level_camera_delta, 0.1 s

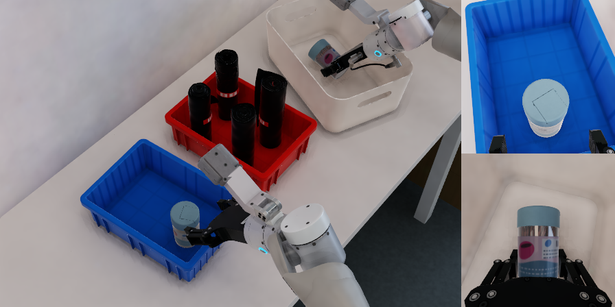R 217 1015 1063, -41 80 44, 73 0 68, 44. L -39 919 611, -55 63 55, 70 0 71, 66. Camera 1048, 0 78 63, 100 0 0

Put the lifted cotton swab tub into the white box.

R498500499500500500456 L500500500500500500501
